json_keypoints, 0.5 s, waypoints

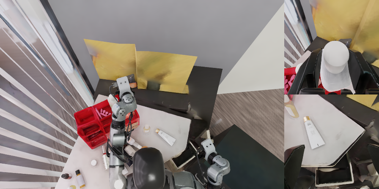R 176 -270 204, 73 35 -59, 43 -90 -1, 82. L 451 111 389, 86 23 -47, 25 -97 0, 33. Camera 2 37 1120, 47 -3 -88, -6 -100 0
{"right": {"points": [88.3, -312.1, 274.5, 153.9, -224.1, 204.3, 197.3, -316.1, 203.2]}, "left": {"points": [348.8, 83.8, 445.2, 458.1, 85.3, 389.0, 444.8, 136.3, 389.3]}}

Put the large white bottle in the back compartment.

{"right": {"points": [88.3, -312.1, 274.7, 153.9, -224.1, 204.4, 197.3, -316.1, 203.3]}, "left": {"points": [363.1, 91.4, 400.5, 468.6, 109.4, 345.4, 463.4, 128.7, 345.3]}}
